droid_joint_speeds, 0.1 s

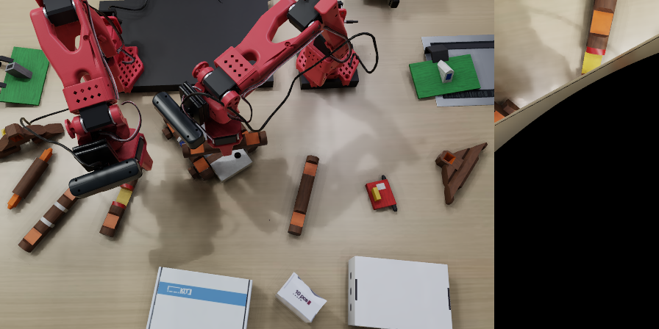R joints -18 -1 24 69 64, 172 -132 46, -3 -2 -100, -18 -98 2, 29. L joints 51 22 -13 81 60, 152 9 61, 1 0 -100, -99 -12 -1, 19. Camera 408 37 641, -36 1 -93, 4 100 -1

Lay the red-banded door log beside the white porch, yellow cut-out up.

[0.45, 0.24, -0.27, 0.04, -0.16, 0.75, 0.58, 0.20, -0.30, 0.14, 1.33, 0.95]
